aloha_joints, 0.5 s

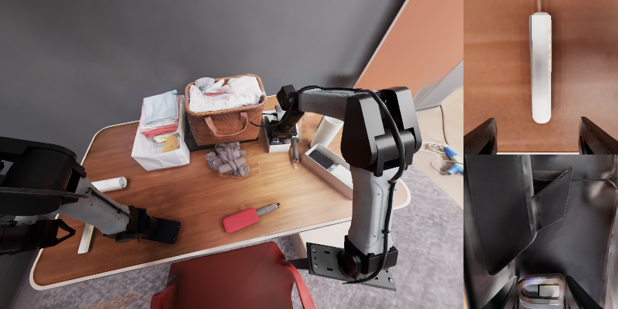R joints 22 127 99 -49 -8 14, 434 -107 43, 15 21 -96, 17 -97 -19, 33. L joints 116 82 58 -67 11 95, -68 532 109, 18 8 -98, 34 -94 -2, 59. Camera -47 -29 579, 56 16 -81, 17 -98 -8
[2.017, 1.426, 1.014, -1.161, 0.198, 1.665, 0.60, 0.388, 2.223, 1.728, -0.848, -0.139, 0.243, 0.33]

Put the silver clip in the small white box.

[2.017, 1.426, 1.014, -1.161, 0.198, 1.665, 0.60, 0.387, 2.217, 1.734, -0.845, -0.125, 0.239, 0.29]
